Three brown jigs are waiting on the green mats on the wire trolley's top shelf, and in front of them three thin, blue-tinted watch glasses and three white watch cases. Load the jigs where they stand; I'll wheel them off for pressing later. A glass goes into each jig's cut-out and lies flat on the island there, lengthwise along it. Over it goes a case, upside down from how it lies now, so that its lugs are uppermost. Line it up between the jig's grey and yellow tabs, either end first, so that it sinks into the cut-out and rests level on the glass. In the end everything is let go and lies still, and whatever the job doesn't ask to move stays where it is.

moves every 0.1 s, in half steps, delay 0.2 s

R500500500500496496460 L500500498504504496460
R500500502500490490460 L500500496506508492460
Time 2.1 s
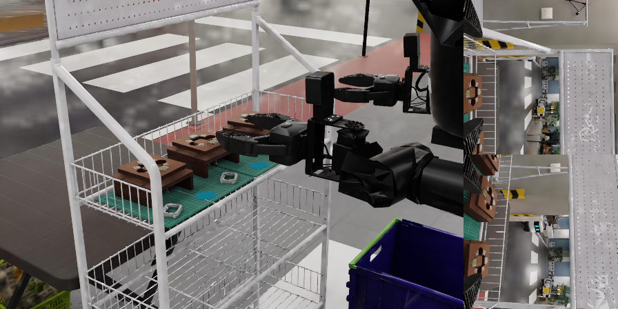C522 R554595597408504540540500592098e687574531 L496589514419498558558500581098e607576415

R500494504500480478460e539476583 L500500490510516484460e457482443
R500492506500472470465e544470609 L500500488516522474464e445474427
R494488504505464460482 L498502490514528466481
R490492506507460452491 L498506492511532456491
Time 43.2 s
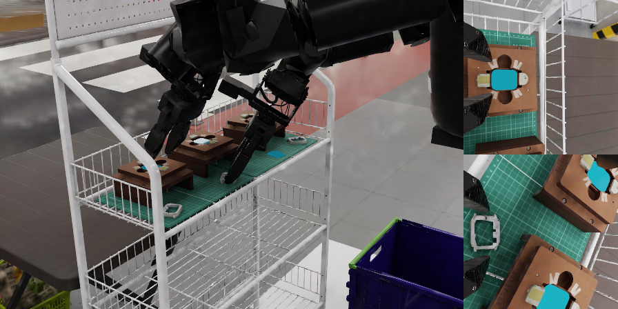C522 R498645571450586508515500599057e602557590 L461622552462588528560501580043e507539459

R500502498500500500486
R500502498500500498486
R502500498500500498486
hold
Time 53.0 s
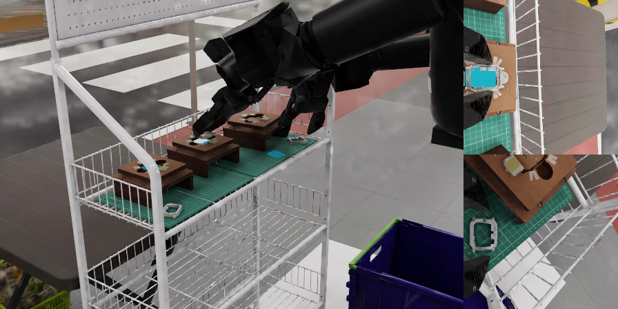C522 R544641632487586549597500526060e636566596 L482626597448573544564499577037e524551488

R502512502 L502512498
R502510500 L502512500
R502506500 L502510500
L500508498
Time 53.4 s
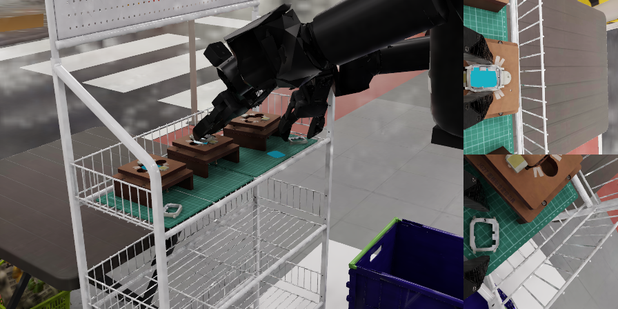C522 R544644632487586549597500526060e635567596 L482628597448573544564499577037e524552488

R502502500498500498475 L500506498
R502502500500500498475 L500504500
R500500500500500500481
R500500500500500500486
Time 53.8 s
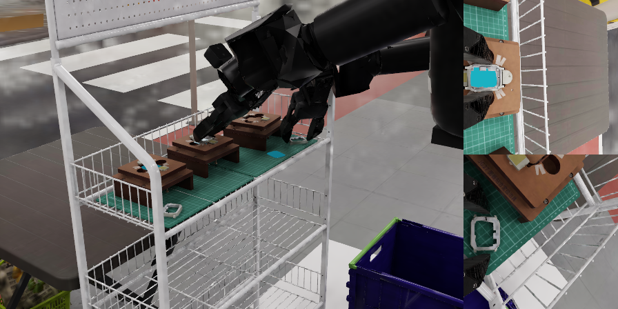C522 R544645632487587548597500526053e635567595 L482629597448573544564499577037e525552489

R500500500500500500486
R500500500500500500486
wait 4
R500490500 L500500498500500500514
R500480500 L500500498500500500511
R490470486484496508490 L500500500500500500509
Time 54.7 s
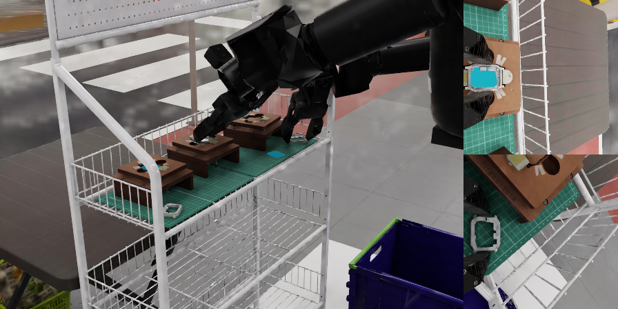C522 R544644632488587549597499526050e636567596 L482629597448573544564499577038e525552489

R480466474470494516490
R467452460462494521490 L500484500
R457450439456492523490 L500468500
R449446431460492523490 L502462496518506498500
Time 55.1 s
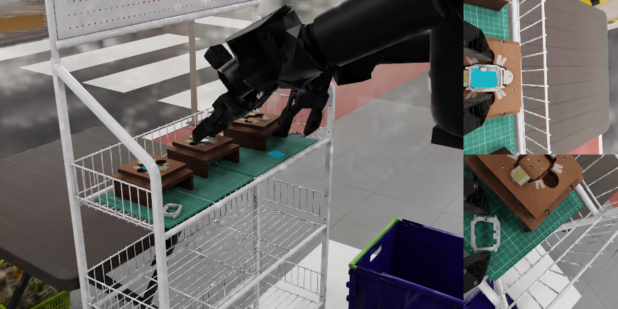C522 R540638625478593530595514528050e638565598 L482629596448573544564500577046e523553486

R449446429464492519490 L504464490534512496500
R443446421466492518490 L517472460548518493500
R441448421468494518490 L533460448562524491500
R443450419468494518490 L541464423564524489500
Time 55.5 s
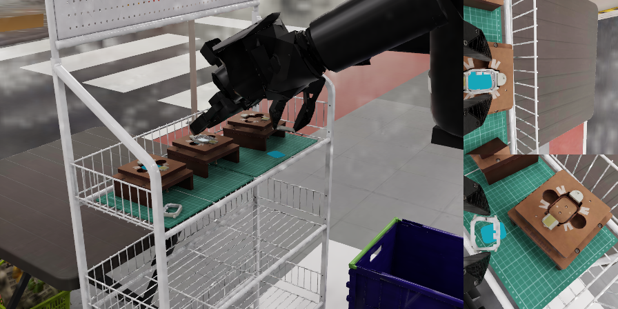C522 R531629611465594504591533527051e638563599 L482621595452565559569485571046e519555474

R443450419466494518490 L545462417564522489500
R443452421466494518490 L545466411562522489500
R443454419466494516490 L541470407560522489500
R445454417464492519490 L535476413558520491500
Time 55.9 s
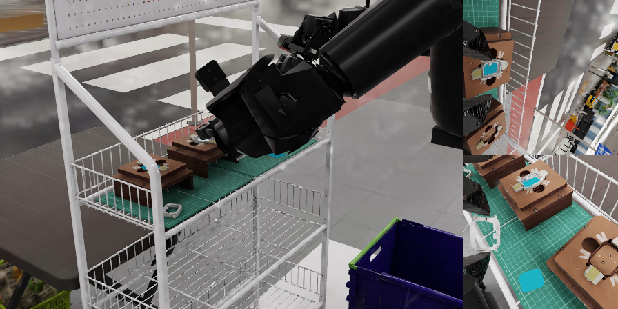C522 R520619593453586479584551520051e633565597 L489612580469530590577452542046e519563443

R445454419464492521490 L527482422556518491500
R449460425460492521490 L519486436554518491500
R449462423454492521490e453518465 L513490450552516491500e554556529
R463476447458494519490e458514467 L506494470544512493500e551552551
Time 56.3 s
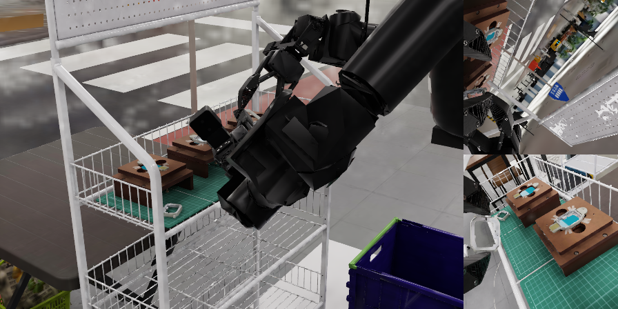C522 R507608572443566451573568507051e626568592 L499604562489482598577436497046e529571433

R475484462462494519490 L496502482536508493500
R488496488476498510490 L492502494524506496500
R492498498486500504490 L490504500514502498500
R496496500494498504490 L488498500506500500500
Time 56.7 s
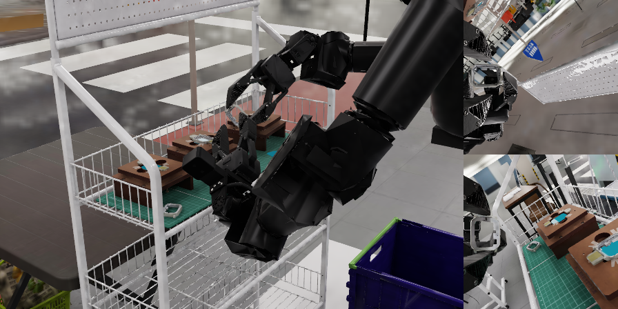C522 R502604563439546435565576493050e619570588 L501602558496457590573437473046e537579441

L492498500
L492498498
L494498500
L494496500
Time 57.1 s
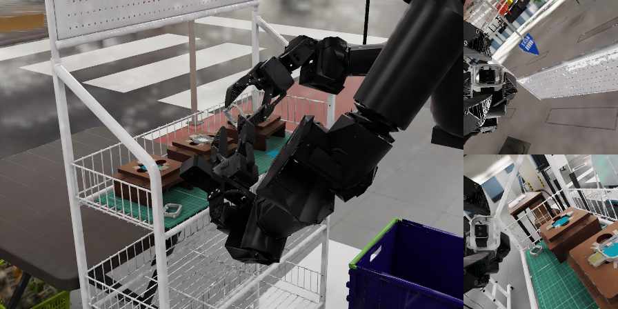C522 R501604564439541433563577490051e616569587 L501603558497454589572438470046e538580445

L496496500
L498498500
hold
hold
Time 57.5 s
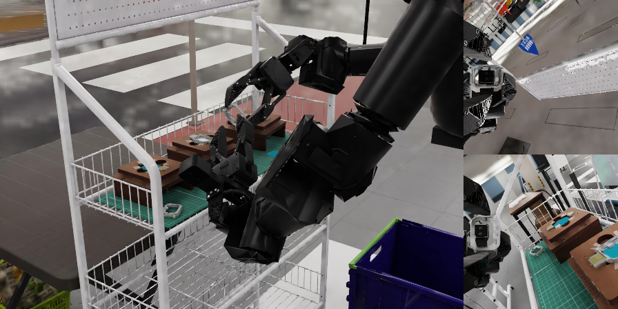C522 R501604563439541432563577490051e616569587 L500603558497454589572438470046e538580446

L502500510
L504498520
L506496528
L508498532
L510500530
L510500524
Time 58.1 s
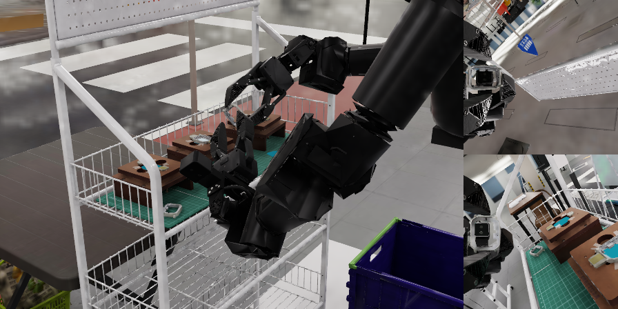C522 R501604563439541432563577490051e616569587 L501602563496453588572437470046e538580449

L508502514
L506500510
L504502504500500502479
L504502502500500502479
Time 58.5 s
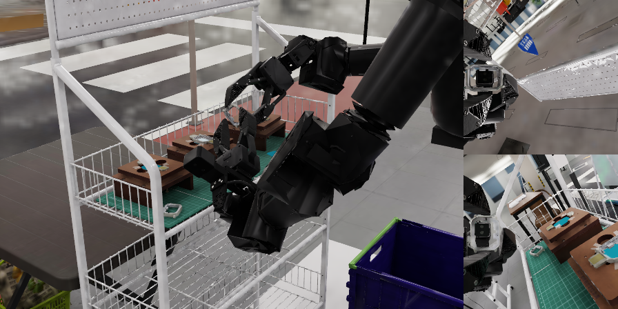C522 R501604563439541432563577490051e616569587 L502601566496453588572437470046e539580451

L504502502500500500484
L504502502500500500490
L504502502500500500490
L504502502500500500490
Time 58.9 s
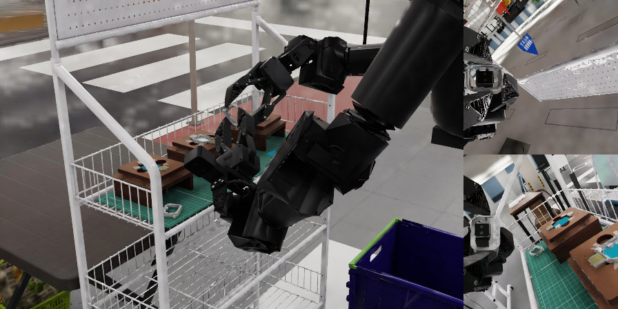C522 R501604563439541433563577490051e616569587 L502601567496453588572438470037e539580452

L502502500
L502500500
hold
hold
R500500498500500500514
R500500498500500500511
R500500500500500500509
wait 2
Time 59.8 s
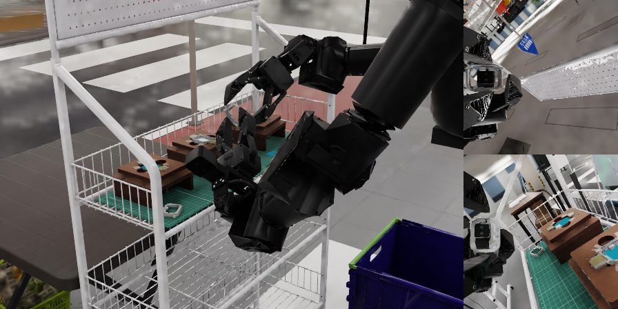C522 R501603563439541432563577490059e616569587 L502601567497453588573438470037e539581452

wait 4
R504500510 L496502490
R506498520 L492504480
R513500540512500496500 L484506480480496500490
R517500552522500494500 L478508484462492501490
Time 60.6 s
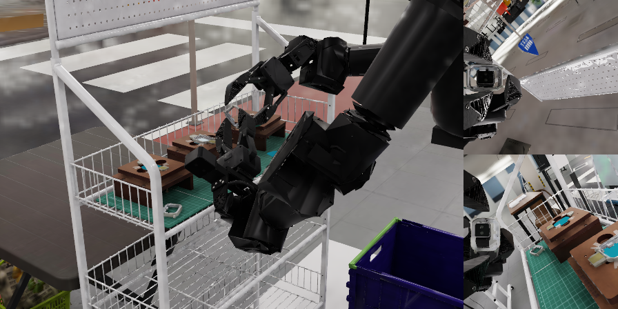C522 R502604564439541432563577490061e617569588 L502602566496453588572438470037e538580450

R523514560540500489500 L470508484452490503490
R531532564556498483500e528494520 L462512491442488501490
R539542565558496483483e528494516 L440512491438488503490
R541548569554498485483 L430512493438488503490
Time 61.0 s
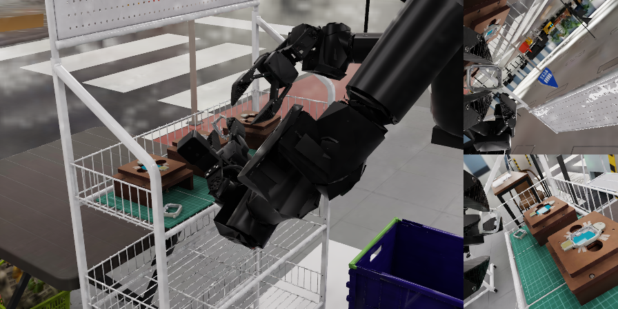C522 R506608576444561444569572507061e620566592 L494608561488485598574432499037e530572434

R547560575554498483487 L420518497436486503490
R547562567552496483495 L414520497434486503490
R547564565552496483500 L414518499434488505490e457460547
R547566563552496483500 L412520501434486505490e459468579
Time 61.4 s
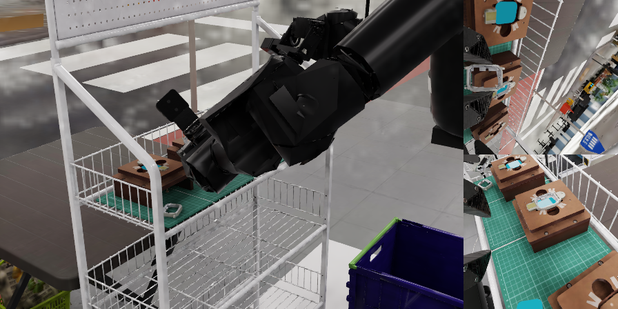C522 R517622593455587478578550538045e626565596 L475617558475541588571446545037e518556429

R543562555556496483500 L418516505436484503490
R539560549558498481500 L424514503434484505490
R526544528548496483500 L448512501442486505490
R514530510540496487500 L466506502452488503490
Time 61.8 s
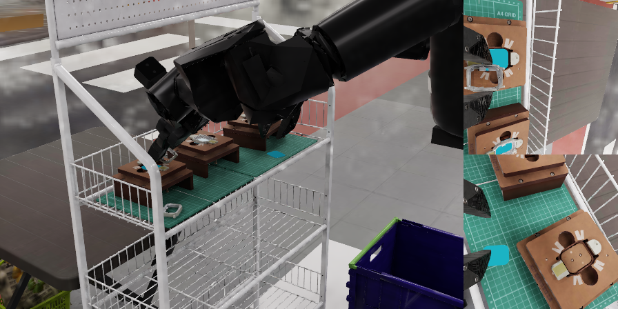C522 R526635608468593517582519554045e629566595 L460624557466578553565478573037e511548447

R504514502528498492500 L478506498468490502490
R500510492516498494500 L486500500482494502490
R498502498508498498500 L492502496490496500490
L496498502
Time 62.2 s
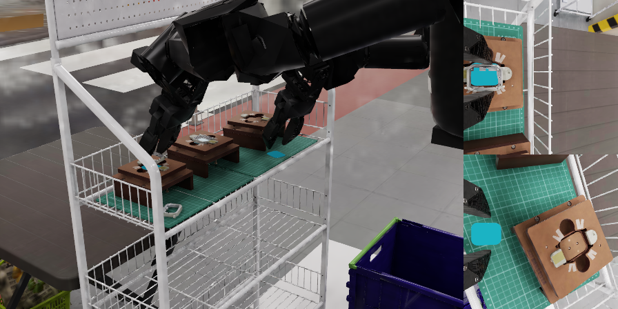C522 R528640610474590535582501557045e628569593 L456625557462587531561498579037e509543465

R498496502
R498496502
R498496502
R498496502
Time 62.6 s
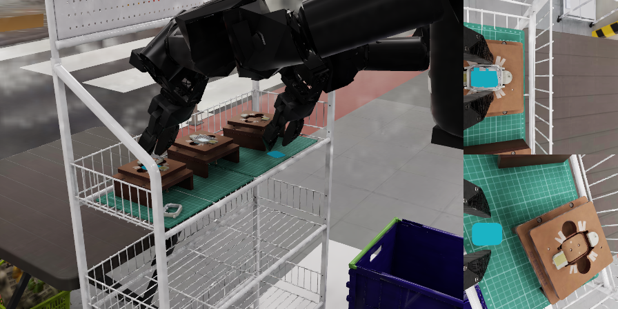C522 R528640610474589537582499558045e627569592 L455625557462588528560500580037e510543468

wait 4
R500506500 L502504500
R502514500 L504506500
R504520502 L504510500
R506524498 L504514500
R504522496 L502516500
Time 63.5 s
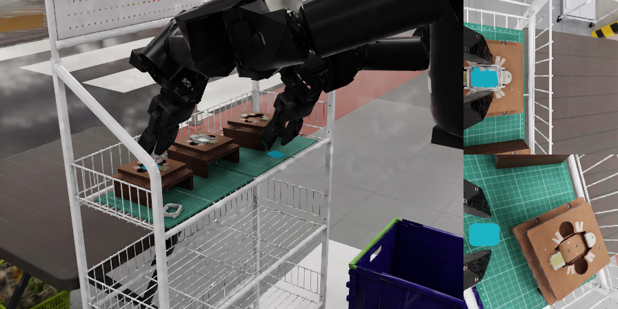C522 R528641610474589537582500558045e627569592 L456626557462588528560500580037e510543468

R504518496 L502514500
R504512498 L500512498
R504510498 L500512500
R502508498 L502510500
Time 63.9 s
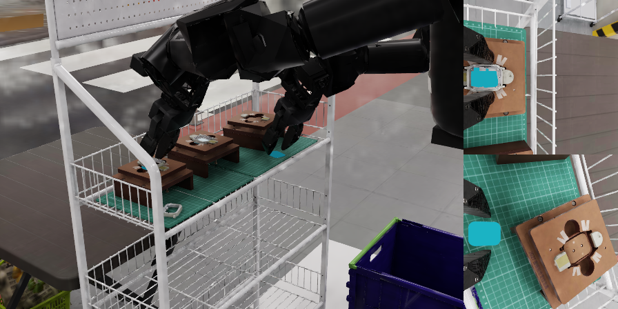C522 R528643610474589537582500558045e627569592 L456628557462588528560500580037e510543469

R502508496 L502508500
R502506496500500500484 L502504500
R502504496500500500484
R502504496500500498488
